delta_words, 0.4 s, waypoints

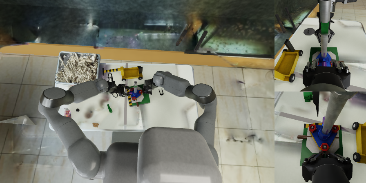R 62 1326 433, -34 94 -3, -24 -6 97, 8. L -33 1243 412, 68 72 13, 19 0 -98, 48. Camera 1388, 1 95 31, 100 -1 0

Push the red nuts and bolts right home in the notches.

R left 4 near 3 tipleft 1 close 1 L right 9 down 8 away 3 tipright 1 open 1
